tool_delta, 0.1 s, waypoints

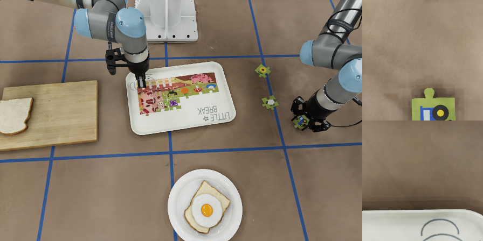R -106 811 513, -1 100 0, -18 0 98, 0. L 469 802 362, 0 100 0, 62 0 -78, 45. Camera 828, 5 91 41, 100 -5 0

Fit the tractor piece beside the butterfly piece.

R500500500500500501501 L501500448500500463490
